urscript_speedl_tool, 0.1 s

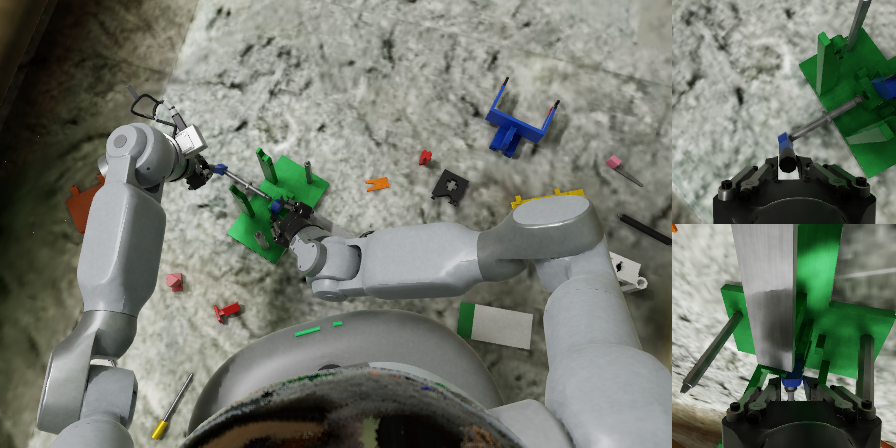R -120 1173 327, -40 73 56, -53 32 -79, 24. L -257 1144 397, 13 96 26, 49 17 -85, 19. Camera 1261, 0 97 24, 100 0 0

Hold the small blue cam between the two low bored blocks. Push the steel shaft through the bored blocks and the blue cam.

speedl(in_tool([0.002, -0.001, 0.004, 0.06, 0.06, -0.04]), a=5) # right
rq_move(255) # right
speedl(in_tool([0.010, 0.008, -0.009, 0.03, 0.00, 0.02]), a=5) # left
rq_move(255) # left
